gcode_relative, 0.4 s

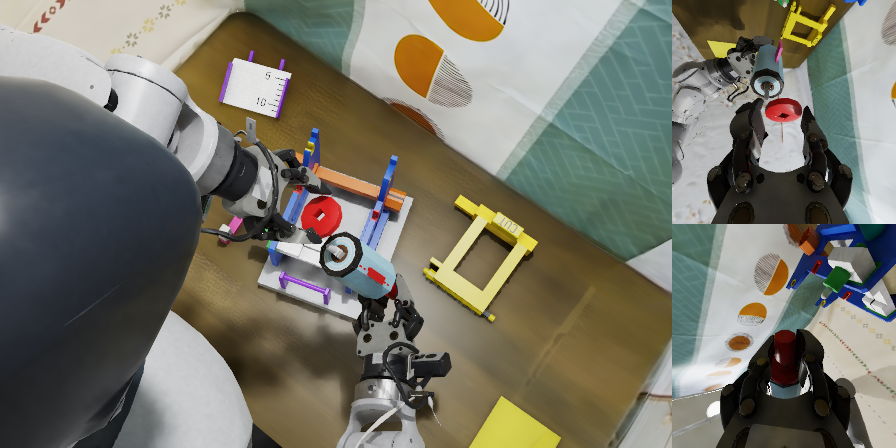R 350 -136 203, 87 47 -15, -48 72 -51, 26. L 323 -32 382, 28 -61 -74, 95 29 12, 47. Camera 113 -203 1105, 28 19 -94, 55 -83 0

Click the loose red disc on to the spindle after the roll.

T1 G91 G1 X0.0 Y0.0 Z0.0 A0.0 B0.0 C0.0 S0.0
T2 G91 G1 X-11.5 Y-8.7 Z-6.9 A-1.8 B0.7 C-0.5 S3.4
